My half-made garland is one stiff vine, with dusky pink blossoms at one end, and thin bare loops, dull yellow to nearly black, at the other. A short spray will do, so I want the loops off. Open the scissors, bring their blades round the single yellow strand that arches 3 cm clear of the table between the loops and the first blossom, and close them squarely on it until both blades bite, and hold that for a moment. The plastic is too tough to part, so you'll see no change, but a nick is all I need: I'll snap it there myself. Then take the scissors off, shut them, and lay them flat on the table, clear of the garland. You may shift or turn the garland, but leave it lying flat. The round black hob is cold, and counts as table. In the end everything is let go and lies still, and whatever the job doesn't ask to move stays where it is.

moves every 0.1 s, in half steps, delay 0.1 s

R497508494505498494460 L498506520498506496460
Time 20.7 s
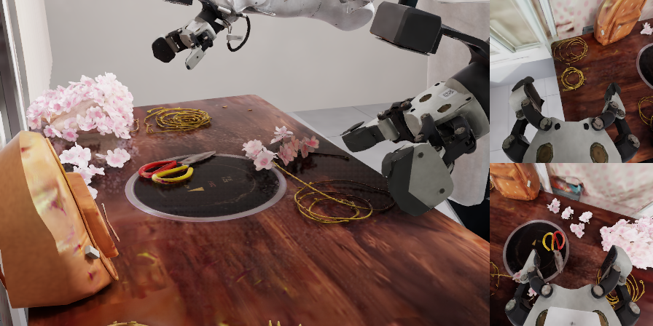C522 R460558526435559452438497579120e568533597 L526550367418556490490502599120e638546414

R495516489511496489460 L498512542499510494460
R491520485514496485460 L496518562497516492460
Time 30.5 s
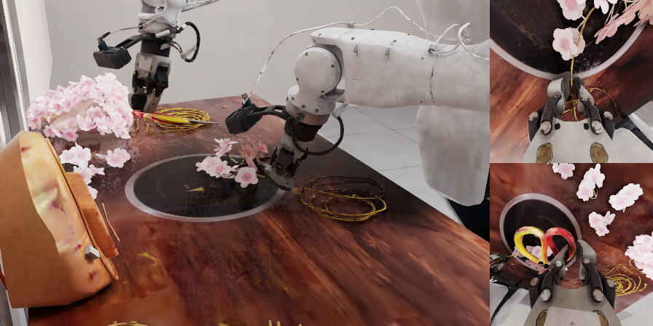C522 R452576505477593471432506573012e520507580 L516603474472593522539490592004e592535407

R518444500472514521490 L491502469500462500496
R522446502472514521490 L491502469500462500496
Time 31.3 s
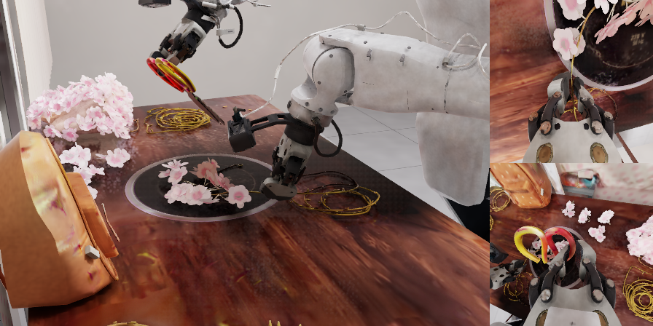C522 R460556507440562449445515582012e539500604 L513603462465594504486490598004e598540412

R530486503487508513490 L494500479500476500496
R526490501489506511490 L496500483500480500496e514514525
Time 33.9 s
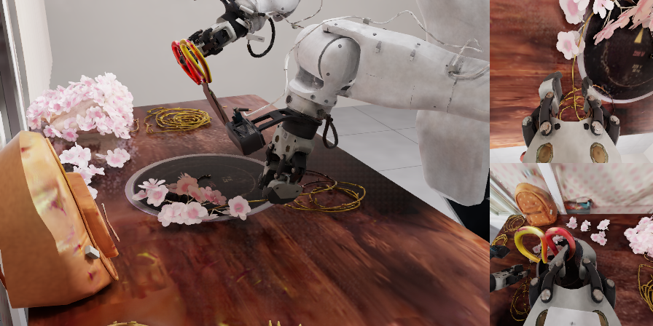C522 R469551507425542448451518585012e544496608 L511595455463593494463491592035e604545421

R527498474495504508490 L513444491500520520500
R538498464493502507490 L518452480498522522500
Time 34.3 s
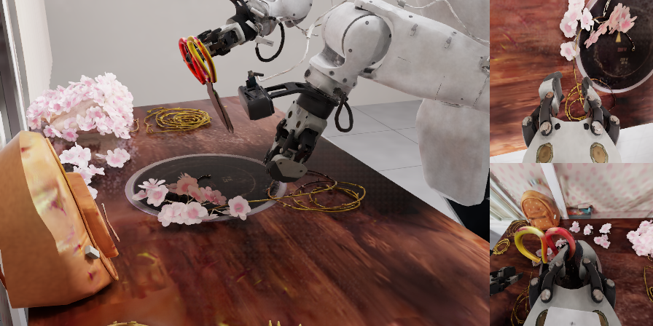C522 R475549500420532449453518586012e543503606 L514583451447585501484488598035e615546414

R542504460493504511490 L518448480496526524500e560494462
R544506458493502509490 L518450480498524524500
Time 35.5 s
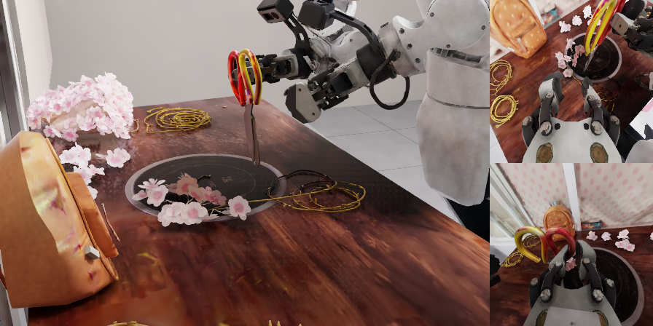C522 R495552479411505454456518588012e556538586 L520554447420551531538503592035e639533391

R519512486e540528480 L508478501497512510500
R515510489498502502490 L506478503499512510500
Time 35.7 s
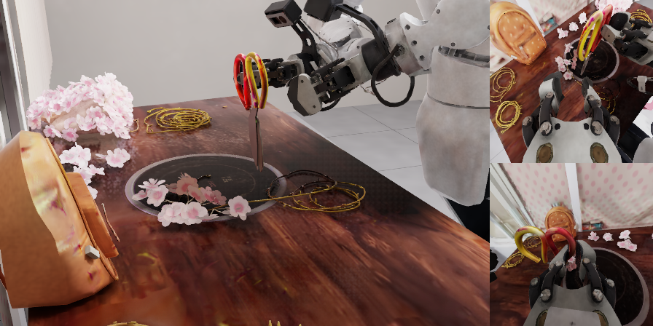C522 R497553477411504455456518588012e559541584 L520552447420549534542505591035e641531389

R511508491 L506480503499512510500
R509506491498502504490 L506484501497508508500
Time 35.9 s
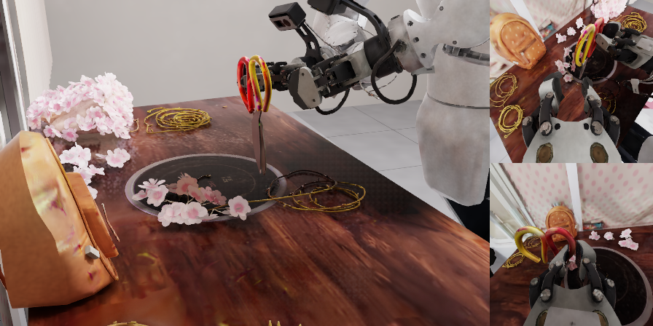C522 R498554476411503455457519588012e561543583 L521550447419546538546507589035e642530388

R511504491e540518486 L506486503499508506500e508496497
R509506495e545516490 L504490504500506504500
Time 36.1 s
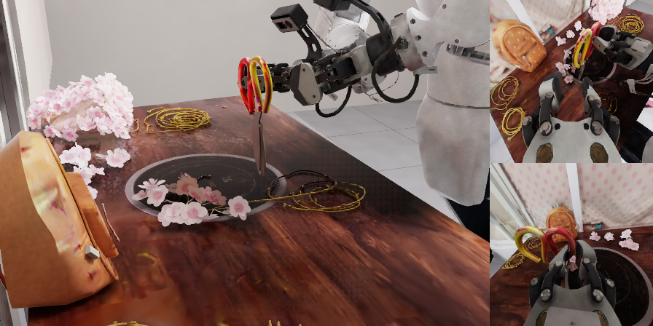C522 R499554474411500455456518588012e564544581 L521548447420544540548509587035e642529387

R506508501 L502490500500504504500
R506506499500502502490 L504488502499506506500
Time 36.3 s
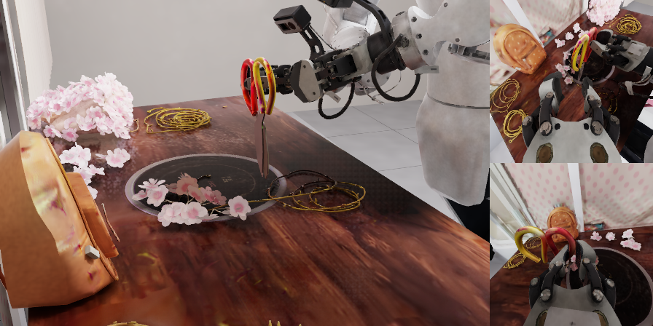C522 R500555474410501456457519588012e567545580 L521547447419543541549510587035e643529387

R506502497 L504490502499506506500
R504502498e529508493 L504496502
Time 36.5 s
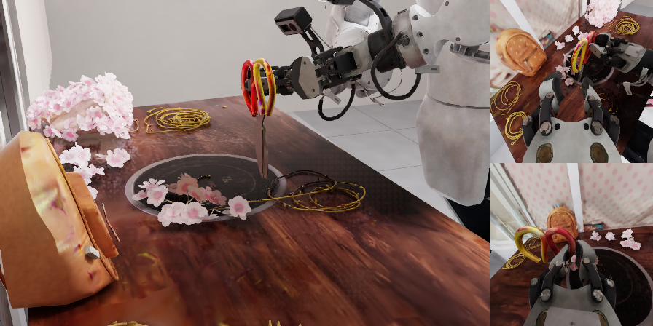C522 R500555474410500456457519588012e568546580 L521546447419541542550511586035e643528387

Re526506497
R502504504
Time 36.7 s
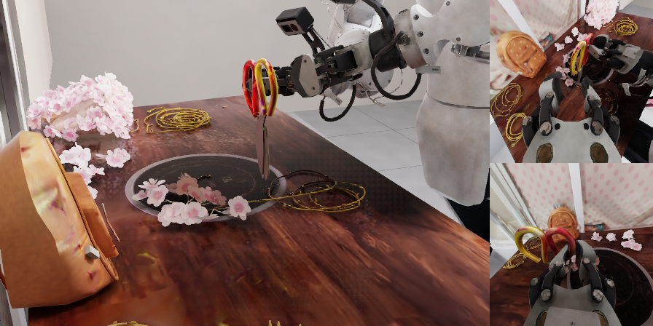C522 R500555474410500456456519588012e570546580 L521546447419541542551511585035e643528386

hold
hold
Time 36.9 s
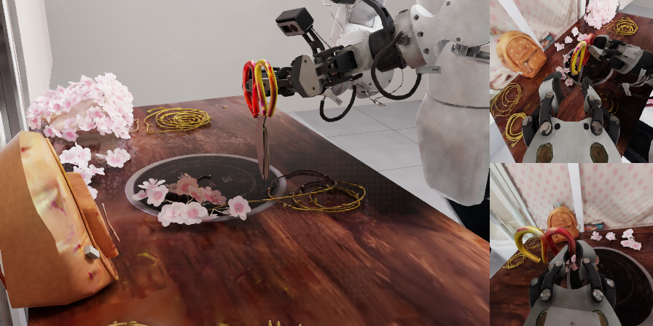C522 R500555474410500456457519588012e571546579 L521546447419541542551511585035e643528386

hold
hold
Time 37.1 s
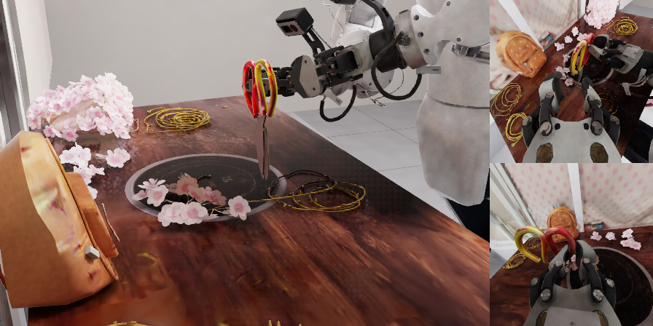C522 R500555474410500456457519588012e571546579 L521546447419541542551511585035e643528386

L489506507502500500500
L479514514504500500500
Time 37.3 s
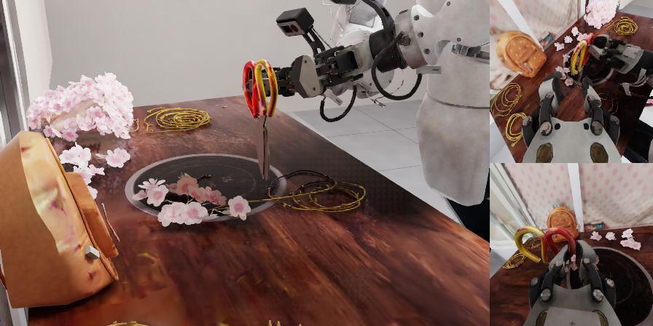C522 R500555474410500456457518588012e571546579 L521546448419541543551511585035e643529387

L468522519506500501500
L466522519506502501500
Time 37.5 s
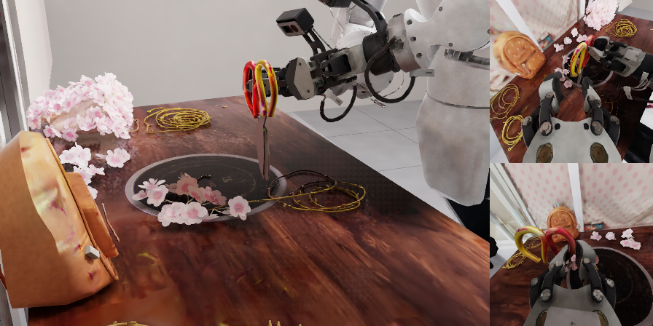C522 R500555474410500456457518588012e571546579 L518548450419539544551509586035e640531389

L470520515506502501500
L479512508
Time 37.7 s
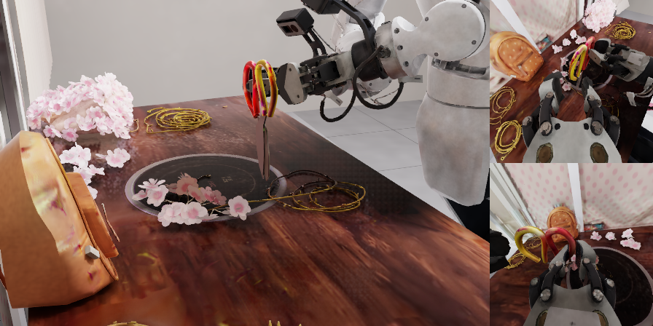C522 R500555474410500456457518588012e571546579 L515550452419538545552507585035e638533391

L483510508
L483510508
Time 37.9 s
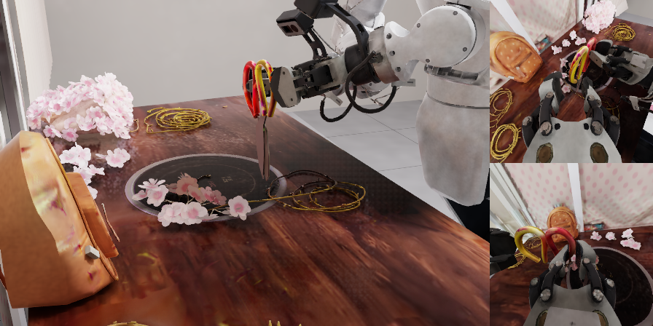C522 R500555474410500456457518588012e571546579 L514551452419538546552507585035e637534391

L485510509
L487510507
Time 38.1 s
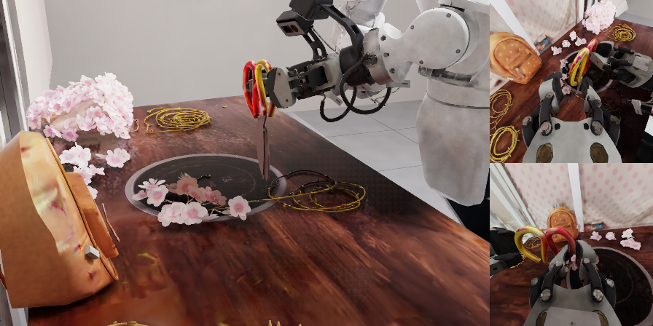C522 R500555474410500456457518588012e571546579 L512551453419538546552507585035e635535392

L489508505
L489508505
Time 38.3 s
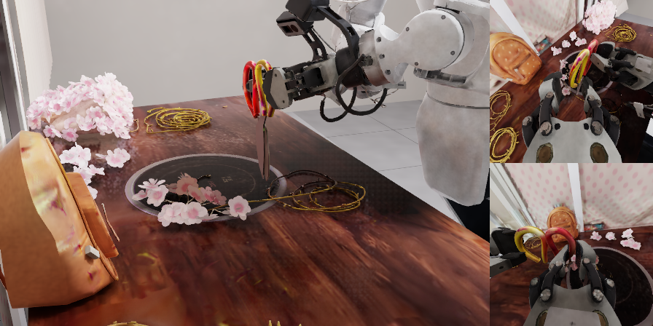C522 R500555474410500456457518588012e571546579 L511552454419538546552507585035e634536393

L487506505
L489506505
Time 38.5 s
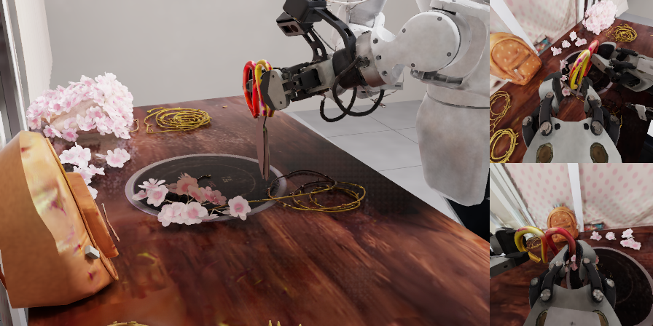C522 R500555474410500456457518588012e571546579 L510552454419538546552507585035e633536394

L494506503500500498464
L498504502500500498464
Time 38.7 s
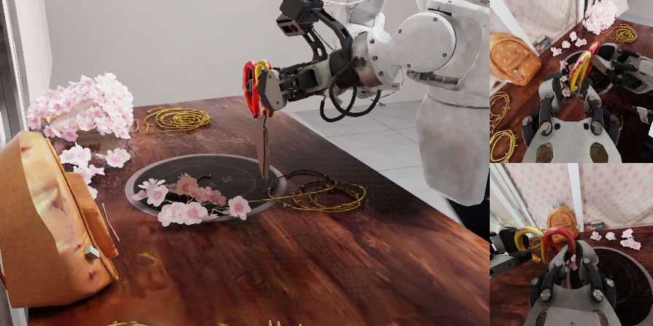C522 R500555474410500456457518588012e571546579 L509553455419538546552507585022e632537394

L498504500500500500477
L498502500498500500488
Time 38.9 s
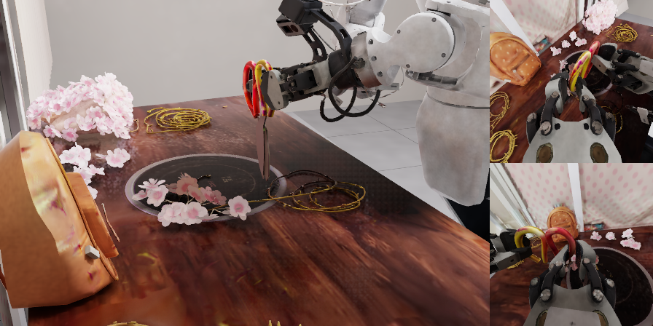C522 R500555474410500456457518588012e571546579 L509553455420538546552507585012e632537394

L500502500498500500488
L500502500500500500488
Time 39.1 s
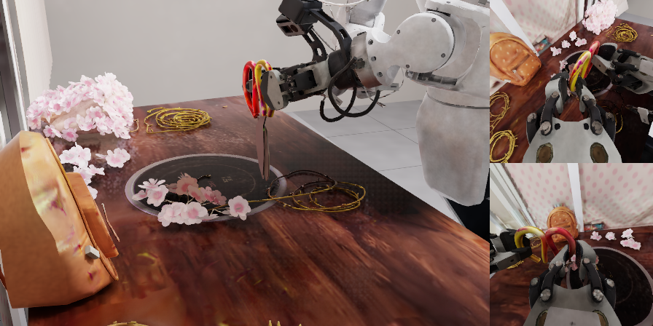C522 R500555474410500456457518588012e571546579 L509553455420538546552507585012e632537394

hold
hold
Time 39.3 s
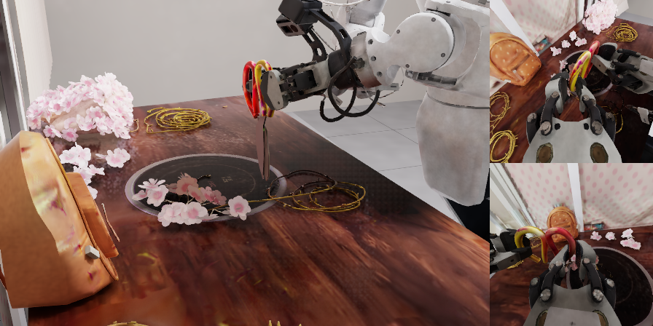C522 R500555474410500456457518588012e571546579 L509553455420538546552507585012e632537394

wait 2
R500506502492500497490 L502506496504498502490
R497512506486500495490 L505512492508498503490
R497526508479498490490 L509522487516498506490
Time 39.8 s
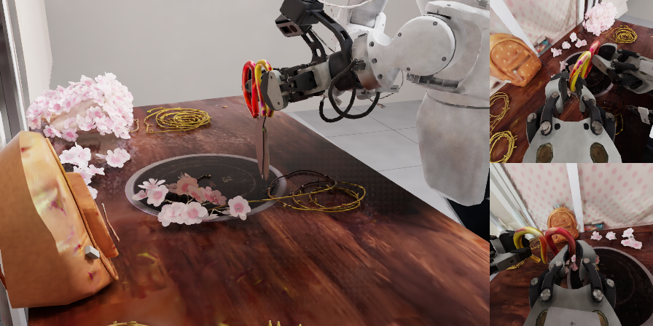C522 R500556475410500456457523587012e573547579 L510553454419535546551506586012e634537394

R497534512471498487490e559506492 L510526481521498508490
R499542512469498485490e559506488 L514534481521498508490
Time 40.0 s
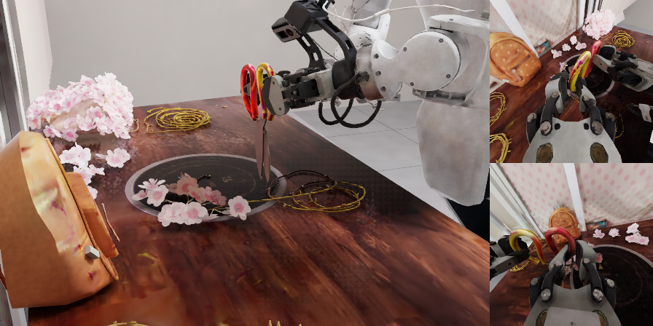C522 R499559475411498455457534584012e578547579 L510555452417528548550501586012e637536394

R499544512469500485490 L514534481521498508490
R500544504481500490490 L512540485514498503490
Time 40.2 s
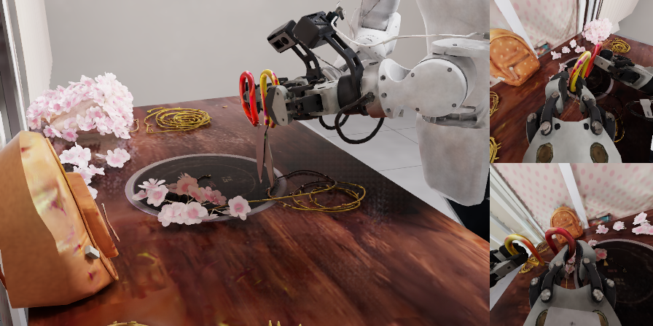C522 R499563477411497455459546579012e582548578 L511558451416521550550497587012e640536395

R502546496492500495490 L509546489
R505544492500500500490 L505548492498500498490
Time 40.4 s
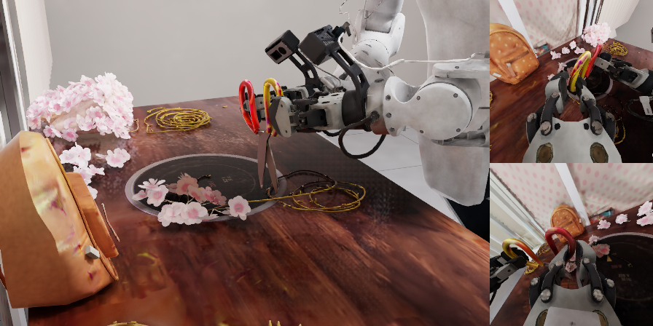C522 R500567476411498455460549577012e584548576 L512562450416520550550495587012e641536396

R503540490506500503490 L503546492494500497490
R501526492 L501530494
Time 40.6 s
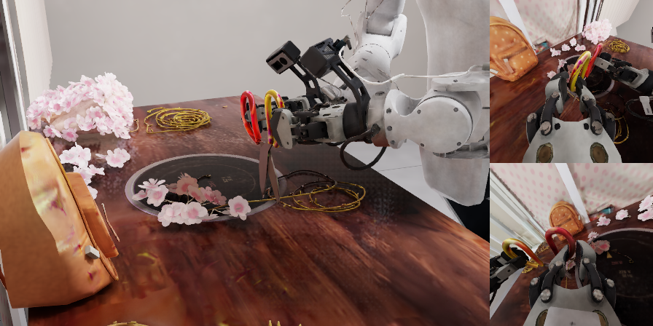C522 R500572476411498455459547578012e584549575 L513567449416521549550496587012e641537396

R501506490512500505490 L498512502489500493490
R503496488519500510490 L495504510481500490490
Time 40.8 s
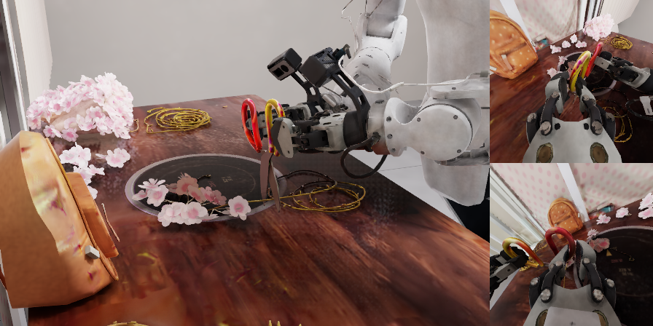C522 R501573475411499455459544580012e583549574 L513569449416525549550497587012e640537396

R503486486521500510490 L493492513477500492490
R503482488521500510490 L492488515477500492490
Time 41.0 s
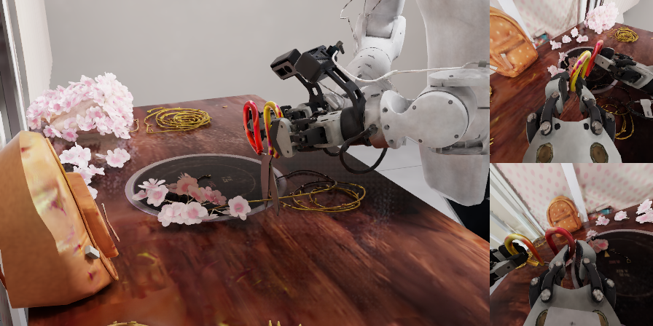C522 R501573473411500455458535583012e582549574 L512569450417532546549503587012e639537396

R501482490517500510490 L490486515481500492490
R501484490515498510490 L493488513484500494490
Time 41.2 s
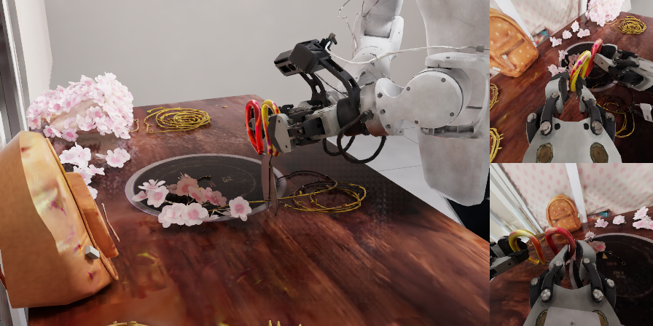C522 R501571473410499456457528586012e581549574 L511568451418538543549507587013e637537396

R503488488515498508490 L494488516484502494490
R508488485513498507490e503502494 L496490518486502495490
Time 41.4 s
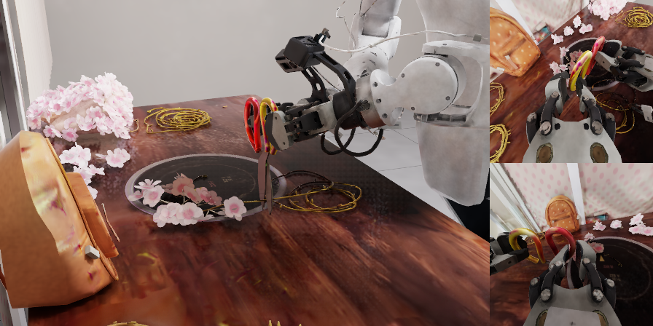C522 R501570473410499456457522588012e580550574 L511568451419543540549512587013e635538396

R508492485510496505490e509502493 L498488520490504497490e485510511
R509496487508496503490 L500488524494504497490
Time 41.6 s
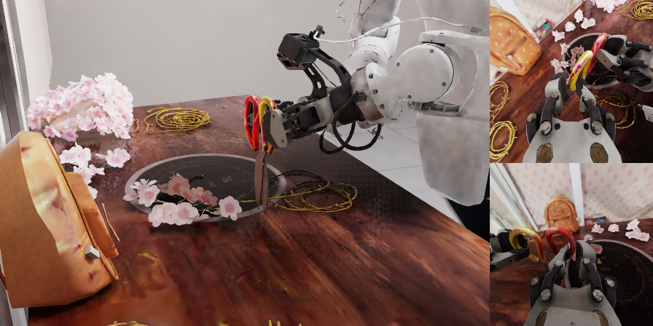C522 R501569472410499456456517588012e580550573 L510568451420547537548515586013e634538396

R511498487 L502490522
R511500487 L502490522
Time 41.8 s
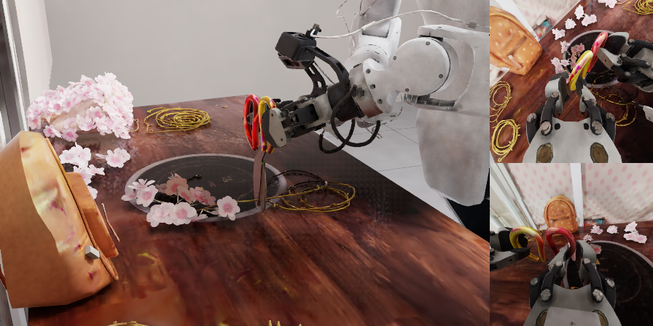C522 R501569472410499456457514589012e580550573 L510568451420548536548516586013e633539397

R511500487 L502490520
R511500487 L504490520
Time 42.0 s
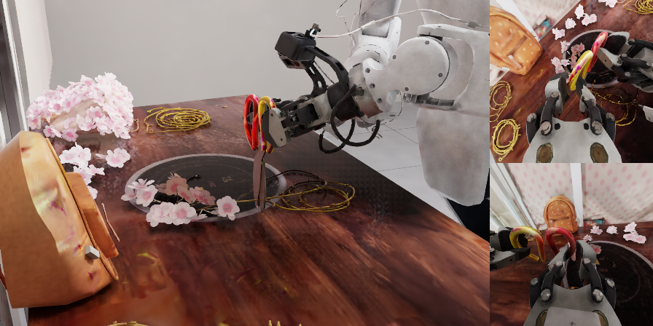C522 R501569472410499456457514589012e580550573 L510568451420548536548516586013e633539397

R511500487 L504490520
R511500487 L504490520
R511500487 L502490520
R511500487 L502490520
R511500487 L504490520
R511500487 L504490520
R511500487 L504490520
R511500487 L502490520
R511500487 L502490520
R511500487 L504490520
R511500487 L504490520
R511500487 L504490520
R511500487 L504490520
R511500487 L502490520
R511500487 L502490520
R511500487 L504490520
R511500487 L504490520
R511500487 L504490520
R511500487 L504490520
R509504491492496495490 L504490517508506505490
R507506495487496493490 L507492513515506508490
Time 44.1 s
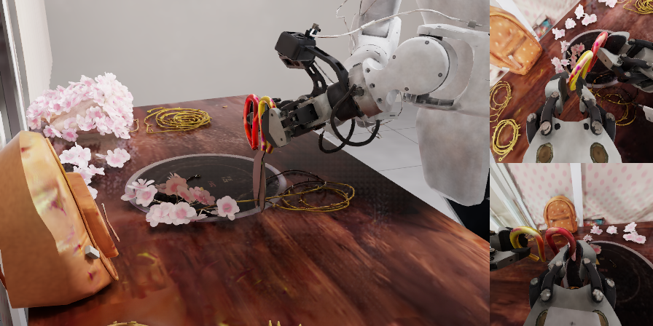C522 R501568472410499456457516589012e580550573 L510568451420547537549516586013e634538397

R506512501477496488490 L510496503525504511490
R501518508469496485490 L513502493531502513490
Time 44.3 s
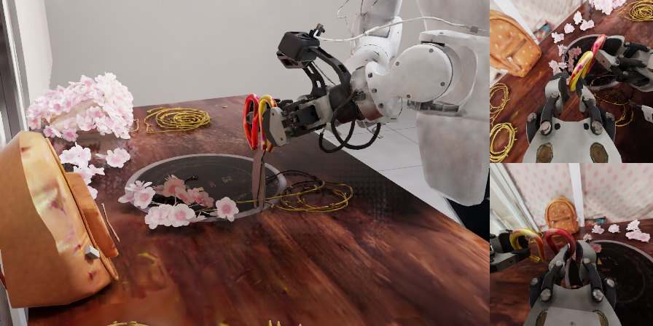C522 R501569472411498455456525586012e582550573 L510567452418540542549510586013e636538397

R499504512475498488490 L511496493525502511490
R497488514485500490490 L507484495518500506490
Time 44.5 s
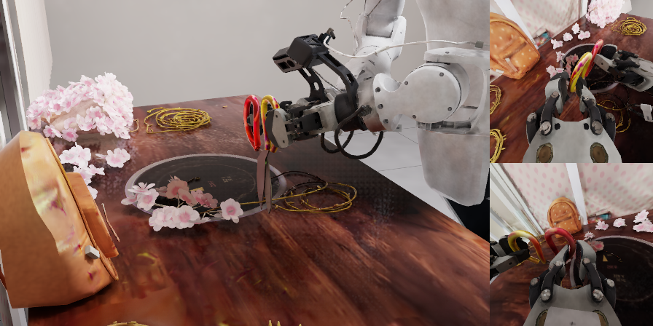C522 R501570473411499454457535583012e584549574 L512567451417532546549504587013e638537397

R495464514490502495490 L499462506506500503490
R495452512e509492515 L497450512496500498490
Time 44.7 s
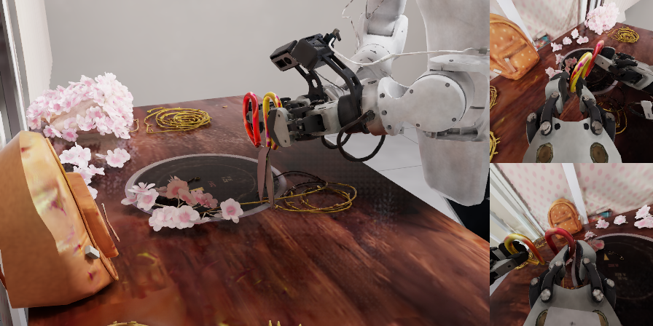C522 R501568475411499455458539582012e585549575 L512564451417530546549502587013e639537396

R493456509496500500490 L492446519485500492490
R493464509494500499490 L489452525475502489490
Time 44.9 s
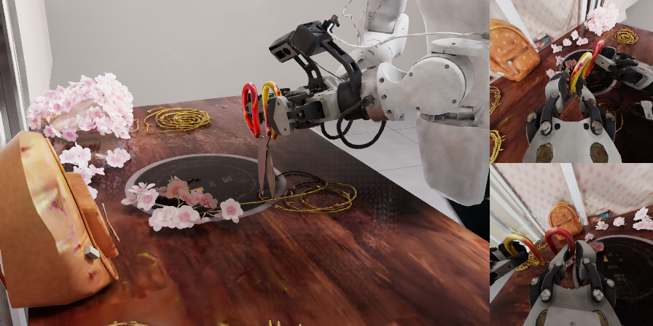C522 R500564476411499455458540582012e585548576 L511559452418535544549504587013e637537396

R495480506 L492468519482502494490
R497482506496500500490 L492470519484502496490
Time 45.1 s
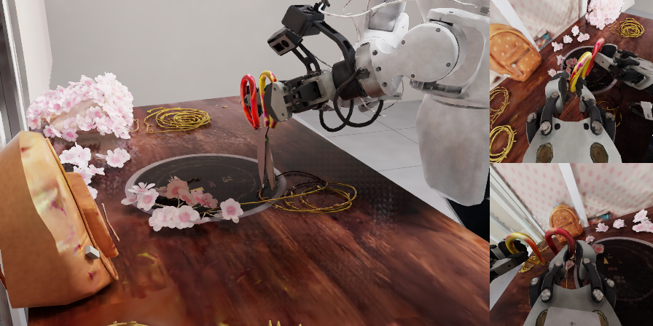C522 R499561476411498455459541581012e586548577 L510556454419541542549510586012e633538396

R497486506494498497490 L492474521483502492490
R497482506 L490470521482502494490
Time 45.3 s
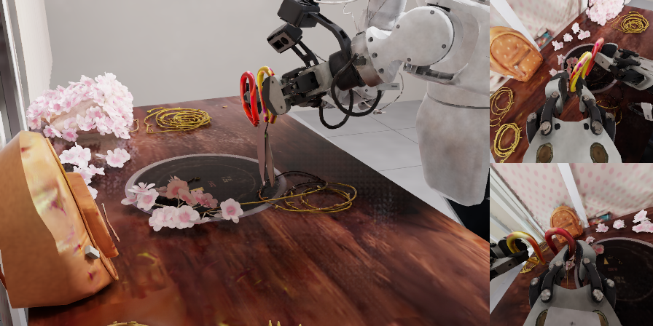C522 R499560477411499455459543580012e586547578 L509553456421548538550515585012e628539396

R498488502 L494478516490502497490
R500486502 L494476520486500495490
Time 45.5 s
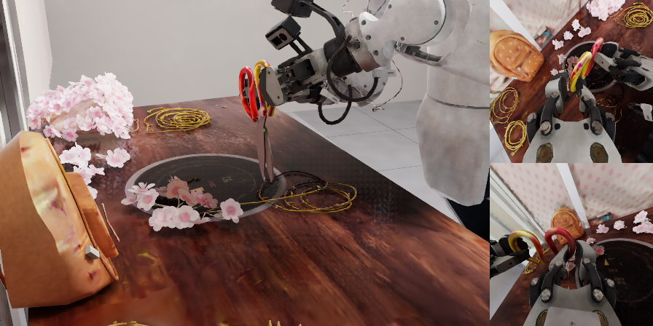C522 R499559477411498455459544580012e586547578 L509552457421550537550517585012e625539397

R500482504498500500490 L491472525477500490490
R498482502500500502490 L490474523480502494490
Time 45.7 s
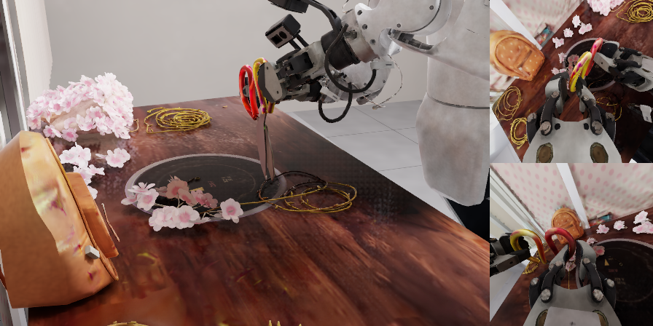C522 R499558478411499455459544580012e585547579 L508551458424556532551521584012e620539398

R498488498504500502490 L492484515490502499490
R500496496 L497492508496502500524e489506513
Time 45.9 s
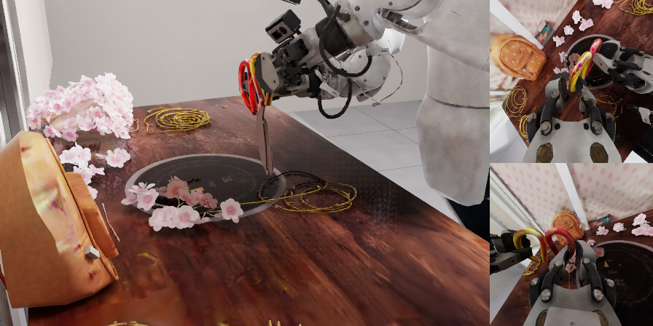C522 R499556478411498455459543581012e585547579 L507549460424558530551524582012e617540399

L499494506500502500524e495506510
L500498504500500500519
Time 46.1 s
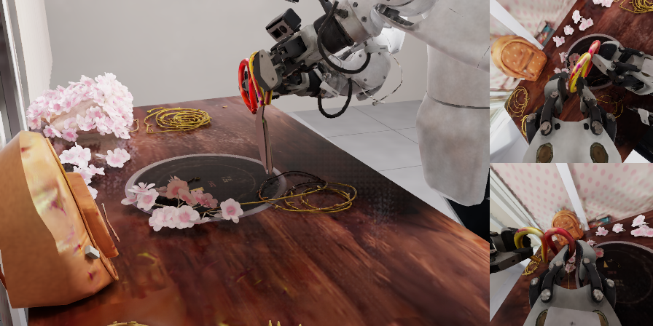C522 R499556478411498455459542581012e585547579 L507549461425558530552525582031e616540400

hold
hold
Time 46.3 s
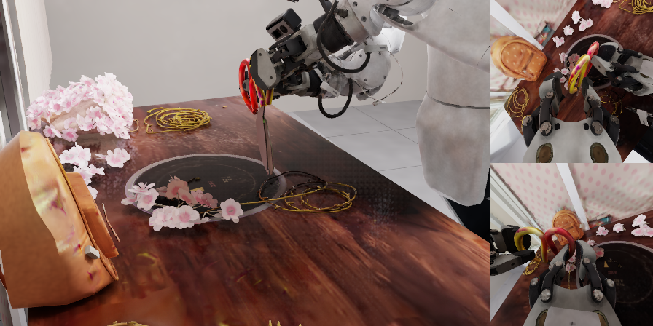C522 R499556477411498455459542581012e585547579 L507549461425558530552525582035e616540400

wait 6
L508492497
L517486494
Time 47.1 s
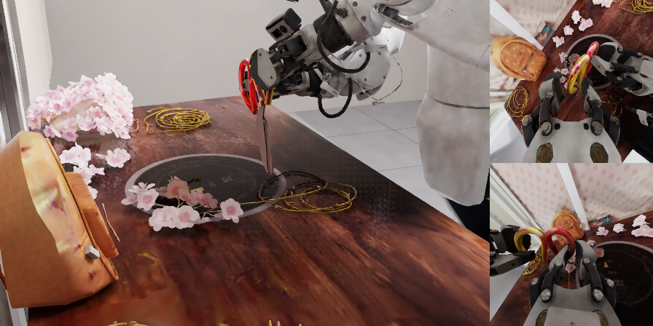C522 R499556477411498455458542581012e585547579 L508548460424558530552525582035e616540400

R497500506502500498490 L536470485
R493498509502498496490 L550462481
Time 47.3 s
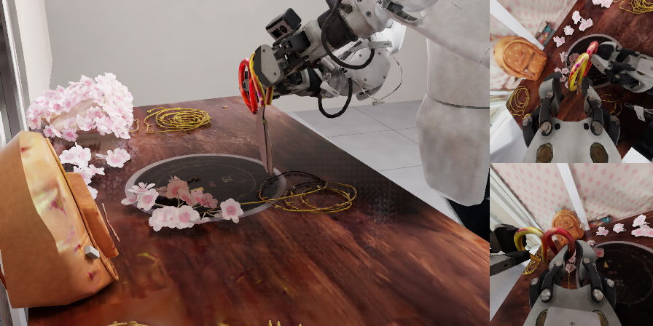C522 R499556477411499454458542581012e585547580 L511546459425559530552525582035e618539398

R493498509 L538470486
R484498521505498490490 L533464487
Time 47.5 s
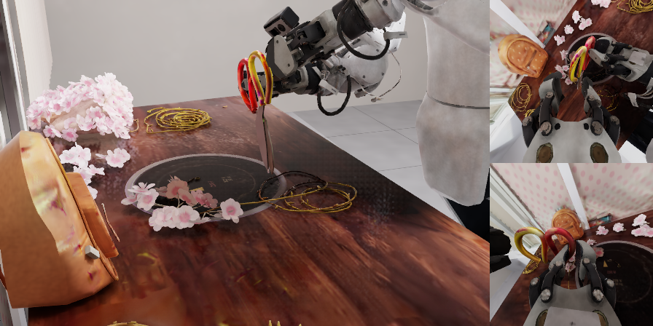C522 R498556479412502453458542580012e583546581 L516541457425559530552525582035e620538396

R477500534510496481490 L540452486
R477494532509498487490 L529458489
